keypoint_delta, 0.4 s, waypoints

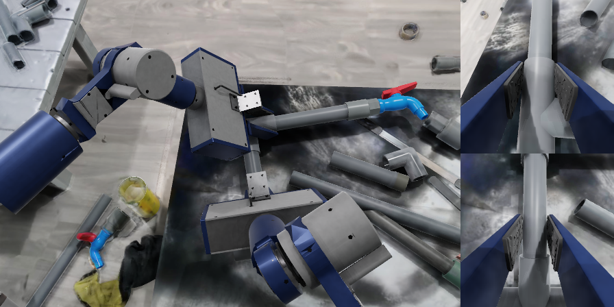R -12 618 193, -7 87 49, 99 0 13, 26. L 5 621 329, 59 79 15, 14 8 -99, 32. Camera 661, -9 91 40, 100 9 0

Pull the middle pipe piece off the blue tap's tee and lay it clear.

R498477495524498504473499497 L500479499495499532504504469
